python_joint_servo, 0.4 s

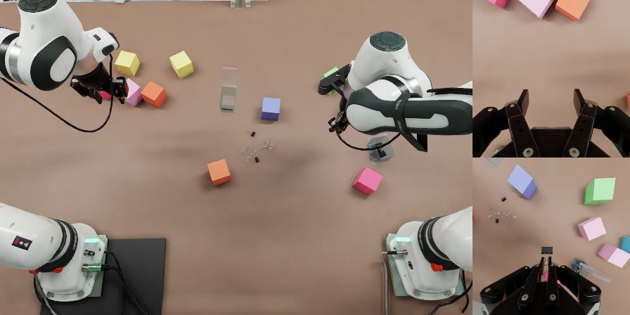R joints 25 -10 10 -150 6 136 -3, 328 -292 155, -8 -1 -100, 55 -83 -4, 14. L joints -19 -21 -2 -148 -1 127 -18, 383 383 239, -1 -1 -100, -3 -100 1, 63. Camera -95 17 1036, 35 1 -94, 0 -100 -1
right.servo_j([0.431, -0.180, 0.169, -2.622, 0.100, 2.376, -0.060])
right.gripper.move(0.014)
left.servo_j([-0.338, -0.363, -0.028, -2.579, -0.019, 2.219, -0.322])
left.gripper.move(0.063)

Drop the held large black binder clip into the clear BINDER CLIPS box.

right.servo_j([0.228, -0.466, 0.049, -2.962, 0.045, 2.441, 0.013])
right.gripper.move(0.000)
left.servo_j([-0.339, -0.384, -0.020, -2.591, 0.004, 2.210, -0.245])
left.gripper.move(0.062)
